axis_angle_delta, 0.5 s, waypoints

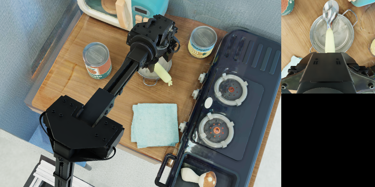R 406 -14 88, -1 0 -100, 89 -47 -1, 40. Camera 103 -118 771, 29 15 -94, 44 -90 0

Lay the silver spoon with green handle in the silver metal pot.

position: 0.2 0.8 -4.6; rotation: -0.19 -0.51 0.84 1.8; gripper: 4.1
